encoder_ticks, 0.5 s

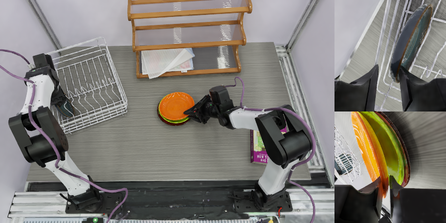R joints 24 102 47 12 -18 73, 350 -53 51, 51 57 -64, -42 -48 -77, 7. L joints 20 105 85 -47 -20 -9, 362 487 121, 24 44 -86, 57 -78 -24, 31. Camera -154 5 958, 49 3 -87, 0 -100 -4
2322,3205,2578,2189,1843,2880,7,2272,3241,3020,1514,1822,1942,31

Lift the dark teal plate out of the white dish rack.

2320,3218,2582,2206,1838,2884,0,2273,3251,3024,1532,1828,1945,26
